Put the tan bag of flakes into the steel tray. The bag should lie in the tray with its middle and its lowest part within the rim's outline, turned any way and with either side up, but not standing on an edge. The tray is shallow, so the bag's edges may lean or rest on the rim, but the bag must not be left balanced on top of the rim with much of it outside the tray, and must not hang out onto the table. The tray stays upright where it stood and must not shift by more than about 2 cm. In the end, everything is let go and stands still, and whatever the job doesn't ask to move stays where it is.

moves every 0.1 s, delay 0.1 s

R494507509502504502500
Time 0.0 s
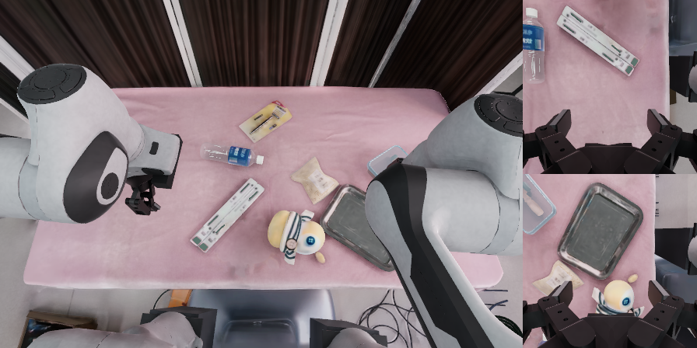C567 R563646296500600499491499400085e552559179 L440641307500600502489502401085e427560188

R489513519505508504500
R482522528506512506500
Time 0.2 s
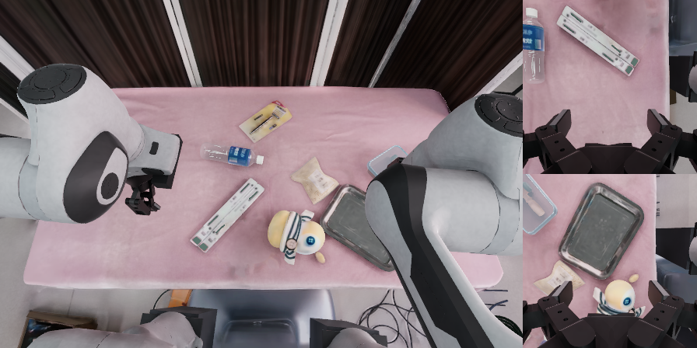C567 R563645297500600501490501401085e552559179 L440641307500600502489502401085e427560188

R477530533506514507500
R474534536506515508500
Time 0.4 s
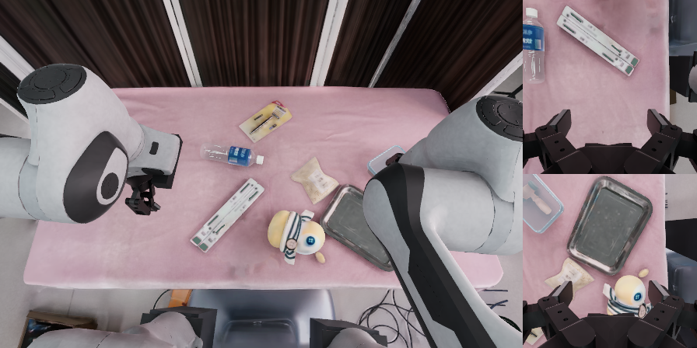C567 R561647301497600506484505401085e552558181 L440641307500600502489502401085e427560188

R478529528504512506500
R478528528504512506500
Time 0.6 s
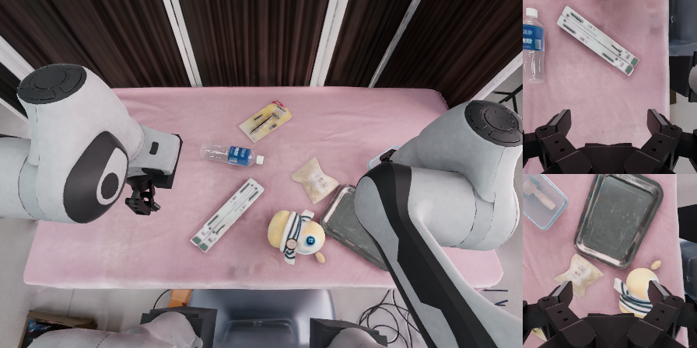C567 R558651306495599510477508403085e552557185 L440641307500600502489502401085e427560188

R477528530504513507500
R474530534506514508500
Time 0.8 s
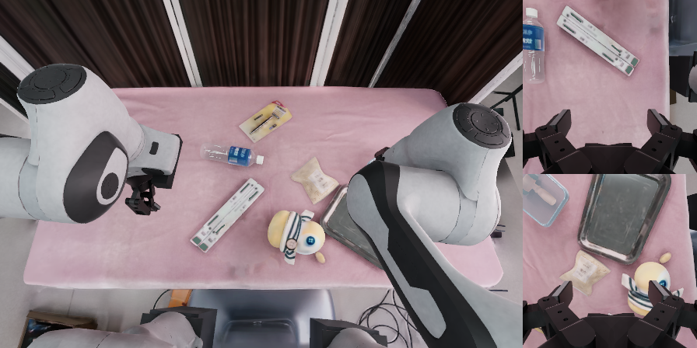C567 R556654310493599513471510405085e552555189 L440641307500600502489502401085e427560188

R479526527504511506500
R479529527504511506500
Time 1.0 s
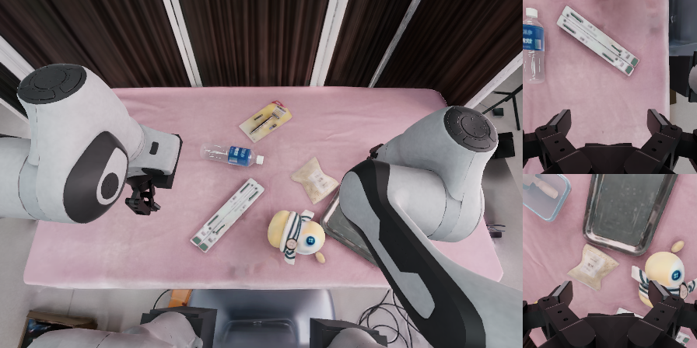C567 R553657315490598517465513407085e553554193 L440641307500600502489502401085e427560188

R477530530505513507500
R475532534506514508500
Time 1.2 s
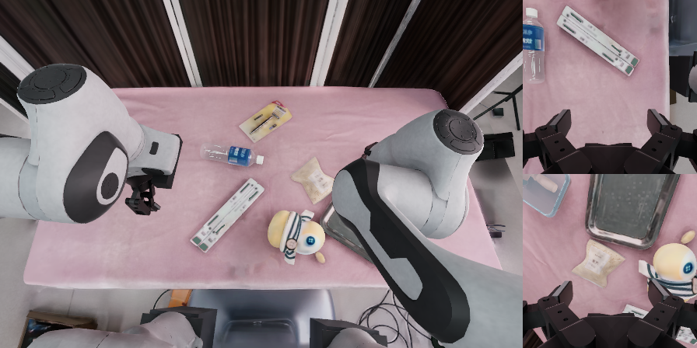C567 R551660319489597520460514409085e553553197 L440641307500600502489502401085e427560188

R479528526504511506500
R479531527503511506500
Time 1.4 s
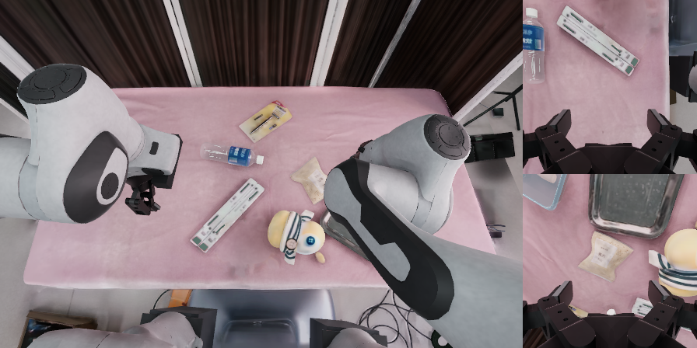C567 R548663323487596525454516413085e553552202 L440641307500600502489502401085e427560188

R479532529504513507500
R477534534506515508500
